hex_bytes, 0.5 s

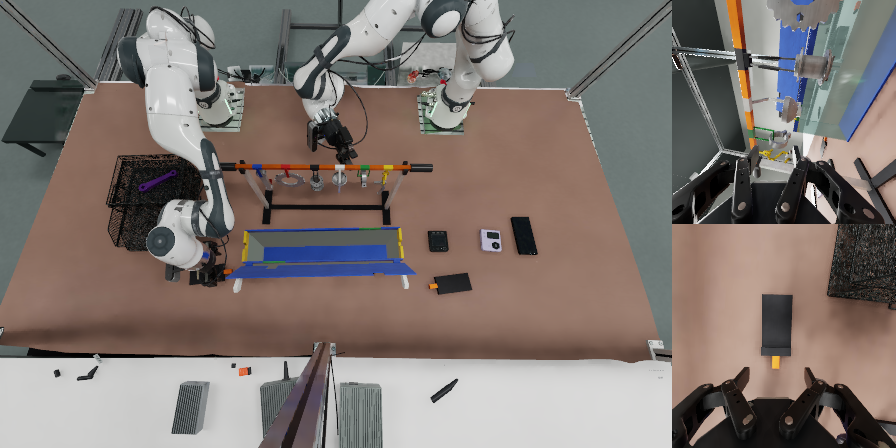R -418 977 156, -1 100 -3, -13 2 99, 88. L 59 791 477, 44 -12 -89, -6 98 -17, 58. Camera 1050, 0 95 31, 100 0 0

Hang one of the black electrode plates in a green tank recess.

8057DF8207F881580E00080080080080080080056A
